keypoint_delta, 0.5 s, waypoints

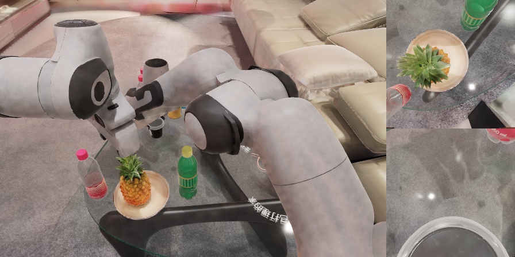R -154 641 761, -13 98 12, 69 0 72, 68. L -195 424 425, 0 100 0, 69 0 -72, 69. Camera 760, 0 66 75, 100 0 0

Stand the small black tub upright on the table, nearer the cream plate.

R508528552504499504497500492 L500500500504500497497500503
